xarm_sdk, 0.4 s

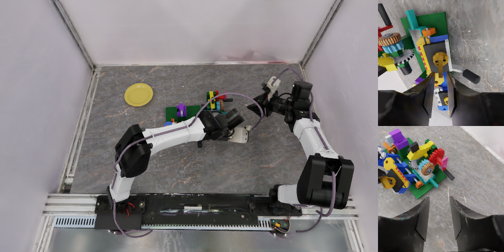R 366 -223 193, 58 75 -32, 80 -60 5, 37. L 286 -66 119, 46 -21 -86, -86 11 -49, 20. Camera -160 0 962, 48 4 -88, 2 -100 -3
right.set_servo_cartesian([365.6, -222.5, 192.7, 171.8, -71.0, 61.1])
right.set_gripper_position(360)
left.set_servo_cartesian([285.9, -65.8, 119.5, -150.2, -7.7, -101.5])
left.set_gripper_position(198)

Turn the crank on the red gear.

right.set_servo_cartesian([399.5, -191.8, 194.5, 145.7, -65.9, 106.3])
right.set_gripper_position(349)
left.set_servo_cartesian([318.4, -2.0, 136.6, -156.0, -19.9, -92.3])
left.set_gripper_position(205)
